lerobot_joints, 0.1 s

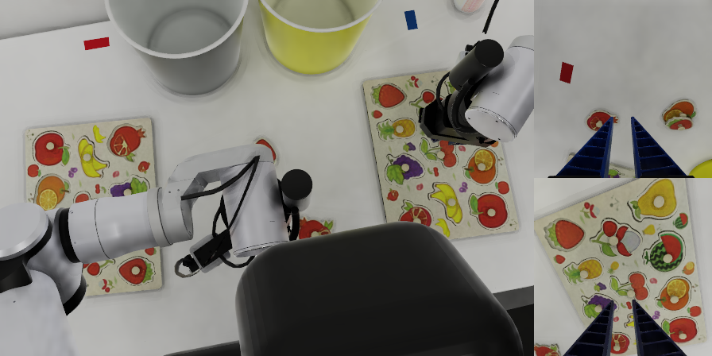R joints -48 -75 63 -104 -72 62 -26, 333 -309 65, 12 3 -99, -33 -94 -7, 25. L joints -59 29 -67 -112 55 92 -111, 247 5 81, 0 -1 -100, 93 36 0, 25. Camera 104 31 1112, 21 -4 -98, -20 -98 0
{"right_j1.pos": -48.4, "right_j2.pos": -74.7, "right_j3.pos": 62.7, "right_j4.pos": -104.5, "right_j5.pos": -72.1, "right_j6.pos": 61.6, "right_j7.pos": -25.9, "right_grip.pos": 24, "left_j1.pos": -59.0, "left_j2.pos": 29.0, "left_j3.pos": -67.3, "left_j4.pos": -111.6, "left_j5.pos": 54.8, "left_j6.pos": 92.2, "left_j7.pos": -111.5, "left_grip.pos": 24}

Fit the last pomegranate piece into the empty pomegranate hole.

{"right_j1.pos": -47.6, "right_j2.pos": -74.2, "right_j3.pos": 61.4, "right_j4.pos": -107.1, "right_j5.pos": -71.0, "right_j6.pos": 64.1, "right_j7.pos": -20.4, "right_grip.pos": 25, "left_j1.pos": -61.7, "left_j2.pos": 23.3, "left_j3.pos": -70.7, "left_j4.pos": -106.9, "left_j5.pos": 54.4, "left_j6.pos": 90.6, "left_j7.pos": -113.4, "left_grip.pos": 24}
